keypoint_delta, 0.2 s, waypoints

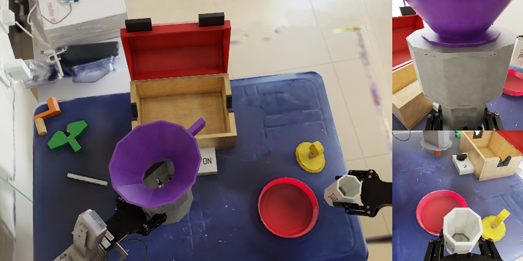R 295 896 214, -83 53 18, 19 -5 98, 46. L -77 859 196, 72 16 67, 68 -1 -73, 54. Camera 988, 0 93 36, 100 0 0

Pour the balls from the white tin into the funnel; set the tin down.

R508526498503498515499504482 L500500500490500511512500489
